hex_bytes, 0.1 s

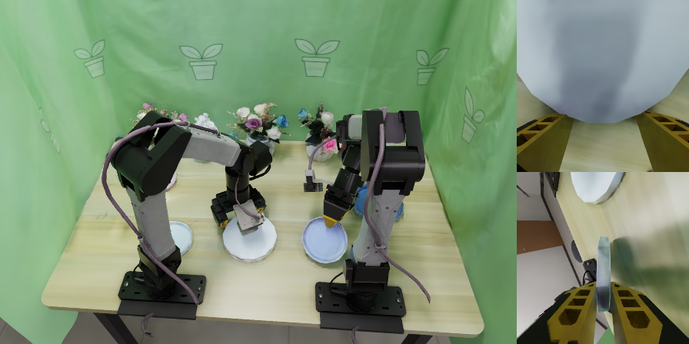R 164 734 536, -37 73 -58, 39 68 62, 13. L -66 807 610, -2 100 -1, -90 -2 -43, 79. Camera 823, -1 72 70, 100 2 0

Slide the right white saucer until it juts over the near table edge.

7E184381684D7FA821FFF8AB7EF7FD7F47FE88B27E
